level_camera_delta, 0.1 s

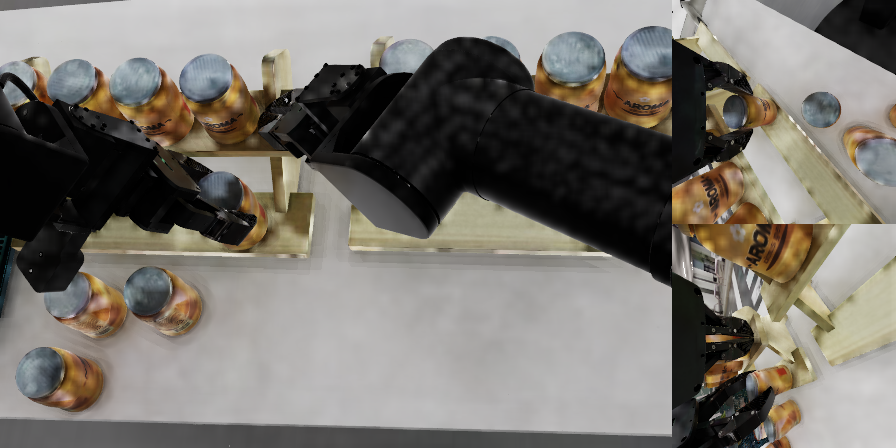R -200 701 403, -56 69 46, -63 0 -78, 0. L -265 740 325, 26 94 22, -66 0 75, 65. Camera 853, -18 92 36, 98 19 0

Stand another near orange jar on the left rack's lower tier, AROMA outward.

R503510493498500498500 L501506501500500500487
